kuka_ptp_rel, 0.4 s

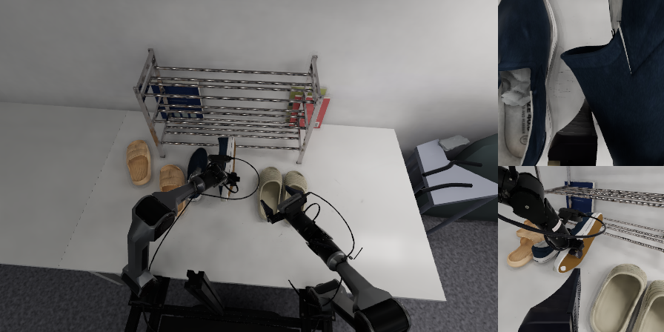R joints 21 63 -23 -38 -23 31, 285 -126 212, 77 57 -28, 60 -80 1, 99. L joints -33 115 -81 21 39 -48, 421 77 68, 45 -3 -89, 0 -100 3, 67. Camera -134 -47 1042, 54 2 -84, 6 -100 2

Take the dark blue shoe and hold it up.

R: GRIP(99.3)
L: PTP_REL {A1 -3.70, A2 -5.85, A3 5.92, A4 7.39, A5 1.50, A6 7.41}
L: GRIP(27.3)
